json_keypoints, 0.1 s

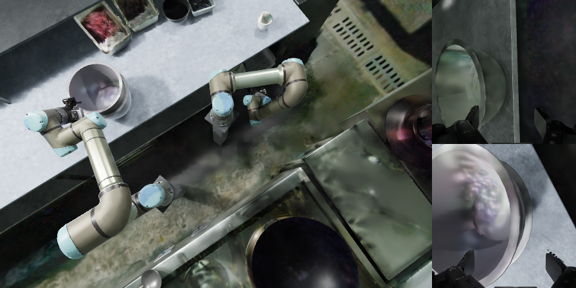R -534 -183 288, -29 31 -91, 62 -66 -42, 88. L -22 706 -373, -63 28 -73, 66 -30 -69, 72. Camera 225 -61 1348, -11 14 -98, 80 60 0
{"right": {"points": [-499.7, -220.1, 396.4, -567.5, -147.1, 310.6, -501.1, -218.4, 264.9]}, "left": {"points": [53.3, 672.2, -285.8, 8.6, 692.3, -404.6, -52.3, 719.6, -341.5]}}

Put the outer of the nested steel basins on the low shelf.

{"right": {"points": [-500.7, -185.4, 395.1, -565.3, -107.8, 310.9, -503.7, -182.3, 263.7]}, "left": {"points": [53.4, 672.2, -285.6, 8.8, 692.5, -404.4, -52.2, 719.8, -341.3]}}
